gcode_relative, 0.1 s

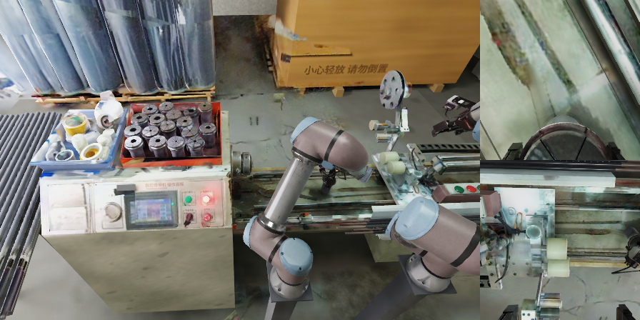R 374 -341 582, 48 -1 -88, -1 100 -1, 87. L 549 -49 93, -1 0 -100, -87 48 1, 76. Camera -427 496 1288, 70 -3 -71, -4 -100 0

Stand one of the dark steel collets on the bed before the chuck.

T2 G91 G1 X0.4 Y0.2 Z-3.0 A0.0 B0.0 C0.0 S36.1
